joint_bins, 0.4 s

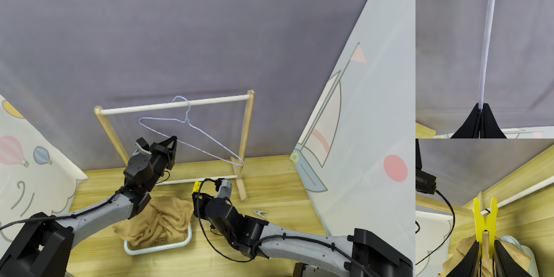R joints 58 76 36 14 22 67, 262 -14 177, 76 51 -40, 2 -63 -77, 14. L joints -32 96 51 45 -5 -87, 438 55 261, 89 -45 0, -2 -4 100, 3. Camera -46 -44 839, 64 -3 -77, -8 -100 -3

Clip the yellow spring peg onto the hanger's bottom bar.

142 156 139 173 171 157 0 128 128 128 128 128 128 0
